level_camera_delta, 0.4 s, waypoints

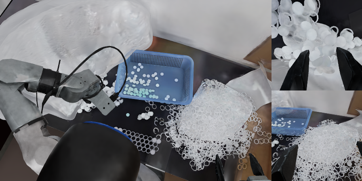R 263 573 10, -2 28 96, 100 1 2, 82. L -150 690 217, -11 99 7, -69 -2 -72, 35. Camera 753, 0 94 33, 100 0 0

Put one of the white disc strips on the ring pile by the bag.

R500500500 L500513503502497500493
